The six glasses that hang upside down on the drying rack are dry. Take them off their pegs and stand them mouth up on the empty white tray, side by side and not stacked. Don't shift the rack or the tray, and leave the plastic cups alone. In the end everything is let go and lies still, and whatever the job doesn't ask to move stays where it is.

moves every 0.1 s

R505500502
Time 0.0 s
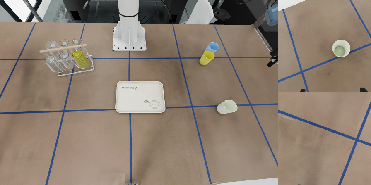C566 R315626315502600503407503462088 L660603327499596473405507529088

R520500509501498501500
R542500520501497502500
R568498535502494503500
R591495552503492504500
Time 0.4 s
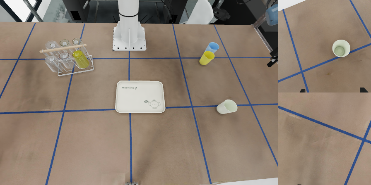C566 R321626318501600504408502461088 L660603327499596473405507529088

R610491570503490504500
R589491560503492503500
R595485573503491502500
R598478587503491501500
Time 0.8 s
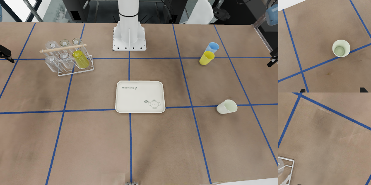C566 R347624335497600507412501453088 L660603327499596473405507529088

R577480572502492501500
R581473586502492500500
R579465596502491499500
R561470578502493499500
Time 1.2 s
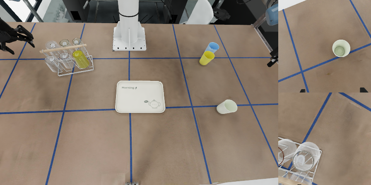C566 R367618356496600509415501447088 L660603327499596473405507529088

R559462585502493498500
R553458586503493497500
R547454586503493497500
R539455578503494496500
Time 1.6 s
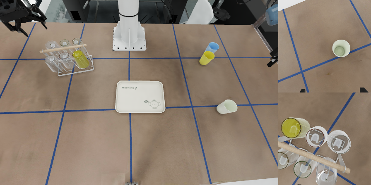C566 R380608377498599511418504442088 L660603327499596473405507529088

R528463561502496497500
R517475540501497498500
R510485524
R505492512
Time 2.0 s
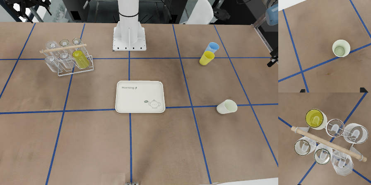C566 R386601388499599512420507440088 L660603327499596473405507529088

R502496506
R501498503
hold
hold
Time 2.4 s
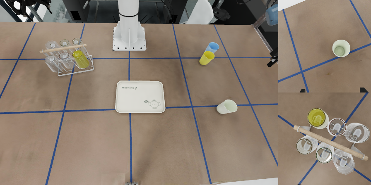C566 R386601389499599512421507440088 L660603327499596473405507529088

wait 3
L494500497
L476500489502498500500
L447499478504496501500
L411498468506494501500
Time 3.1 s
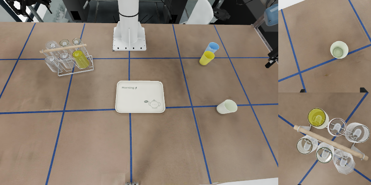C566 R386601389499599512421507440088 L655603325499597474404506528088

L372497464508491502500
L390498471506493501500
L363496477507491501500
L397497486505494501500
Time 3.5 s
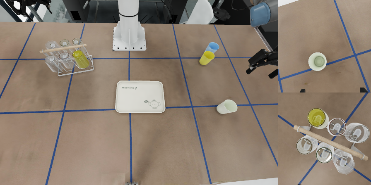C566 R386601389499599512421507440088 L627602317499598480402504522088

L366494494507492501500
L396495499505494501500
L363491510507491501500
L393492511505493500500
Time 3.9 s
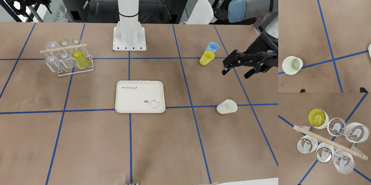C566 R386601389499599512421507440088 L599601316499599485401502516088

L362486526507491500500
L394488523505493500500
L368481541506491501500
L400484534505493501500
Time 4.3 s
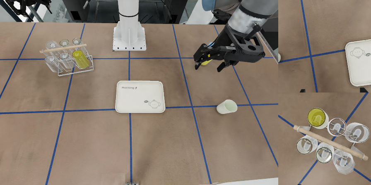C566 R386601389499599512421507440088 L570598321500599490400501509088

L380477551506492501500
L409481541505494500500
L395474557505492500500
L392467568506491500500
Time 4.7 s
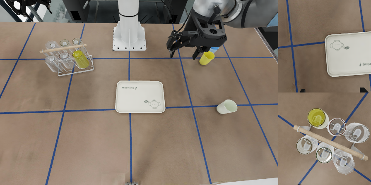C566 R386601389499599512421507440088 L544594332500600495400500503088

L414472557504493500500
L418469561505493500500
L431471557504494500500
L445475547503495500500
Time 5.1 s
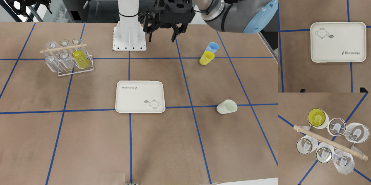C566 R386601389499599512421507440088 L524587346501600499400501497088

L462481534502497500500
L477488521
L488493511
L494496506
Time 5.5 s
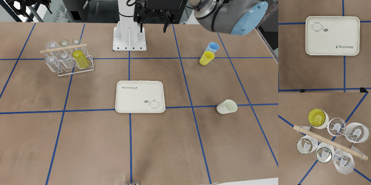C566 R386601389499599512421507440088 L517583352501600500400501495088

L497498503
L498498502
L499499501
hold
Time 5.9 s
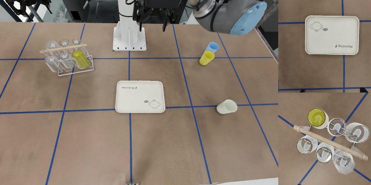C566 R386601389499599512421507440088 L516583353501600500400501495088

hold
R504504501500505500487 L494499500499500508500
R508508502499509501487 L488498501497499515500
R508509502499510501487 L488499501497499516500
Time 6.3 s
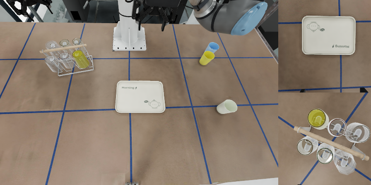C566 R387601390500599512419506442084 L514582353495600499400495495088

R510513502498512502490 L486499501496499520500
R512514503498514502493 L484498502496499523500
R510512502498512501500 L487498502497499520500
R511514503498513501500 L485498502496499522500
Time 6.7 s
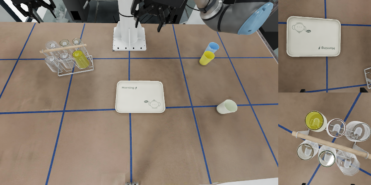C566 R390604390500600510413505451075 L510582353478597495403478494088

R512515503498514501500 L484497502496499523500
R510513503499512501500 L487498502497499520500
R511514503498513501500 L485497502497499522500
R512515503498514501500 L484497503497499523500
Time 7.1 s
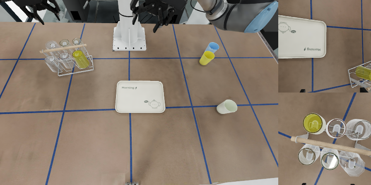C566 R392607391500600509408503460074 L506581354461592492408460495088

R510513503498512501500 L487498502498499520500
R511514503498514501500 L485497503498499522500
R512515503498515501500 L484498503498499523500
R510513503499512501500 L487499503499500520500
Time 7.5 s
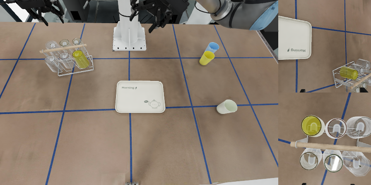C566 R395610392500600507404502471074 L502580354445583489417444495088

R511514503499513501500 L485499503499500522500
R513515503498514501500 L484499503499500523500
R511512503499512501500 L487500503499500520500
R512514503498513501500 L486499503499500522500
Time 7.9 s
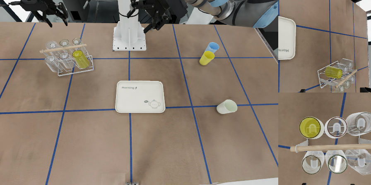C566 R398613393500600506402501481074 L498579355430571488429430496088

R513514503498514501500 L485499503499500523500
R511512503498512501500 L487499502500500520500
R512514503498514501500 L486499502500501522500
R513515503498515501500 L485499503500501523500
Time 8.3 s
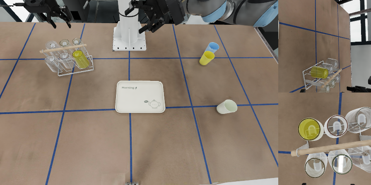C566 R401616393500600504400500490074 L494578356420559488441419497088

R511513503499512501500 L488500502500501520500
R512514503499513500500 L486499503500502522500
R513515503499514500500 L485499503501502523500
R511513502499512500500 L488499502501502520500
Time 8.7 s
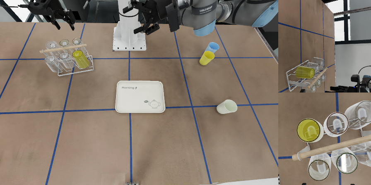C566 R404620394500600503400500503074 L490578356409541489459409498088

R511514502498513500500 L487499503500502521500
R510514502498513500500 L486498503500503521500
R509514502498512500500 L487498503500503520500
R508514502499512500500 L487498502500503520500
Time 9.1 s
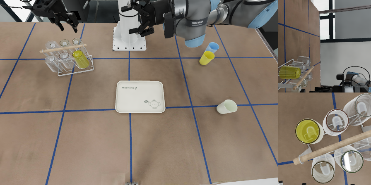C566 R406623395500600502401500514074 L487577357403524491476403499088

R507514502499511501500 L488498502500503519500
R507514502499511501500 L488498502500502518500
R506513501499510501500 L490499502500502517500
R505512501499508500500 L490499502500502513500
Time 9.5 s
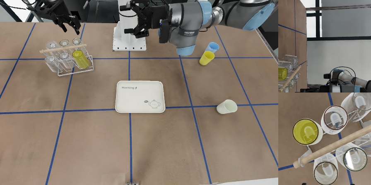C566 R408626395500600501403500523074 L483576358401509493491400499088

R504511501499507500500 L492500502500501509500
R503510501499505500500 L492500501500501506500
R502510501500504500500 L493500501500501504500
R501509500500503500500 L494501501500501503500
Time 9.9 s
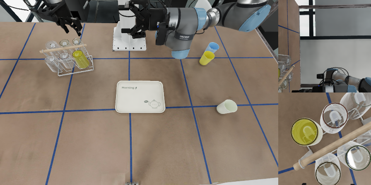C566 R409628396500600500404500527074 L481576358400503494497400500088

R501509500 L494501501500500503500
R500508500500502500500 L495501500
R500507500 L496501500
R500506500 L496501500
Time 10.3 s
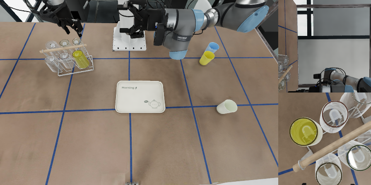C566 R410630396501600500404501529074 L480575358400500494500400499088

R500506500 L497501500
R499506500 L497501500
R499506500 L497501500
R499505500 L497502500
